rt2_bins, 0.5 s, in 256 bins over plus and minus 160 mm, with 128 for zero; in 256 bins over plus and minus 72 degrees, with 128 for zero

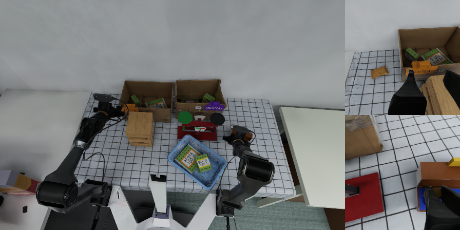R 347 -378 61, 68 -16 -72, -22 -98 1, 16. L 361 267 267, 82 -7 -57, -9 -100 0, 48. Camera -155 -40 1026, 54 3 -84, 7 -100 2

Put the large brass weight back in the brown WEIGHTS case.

0 121 130 128 128 128 128 233 128 128 128 128 128 128 132
